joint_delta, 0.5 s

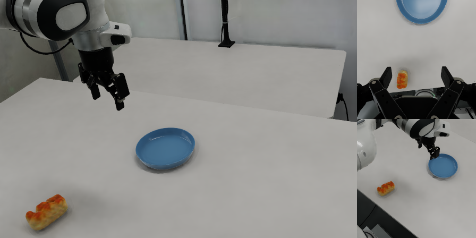R joints 1 -8 -6 -107 3 101 3, 524 -29 286, 3 7 -100, -14 -99 -8, 88. Camera -13 -629 731, 68 49 -55, 51 -85 -12

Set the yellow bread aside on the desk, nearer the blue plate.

R510393530336484564557500
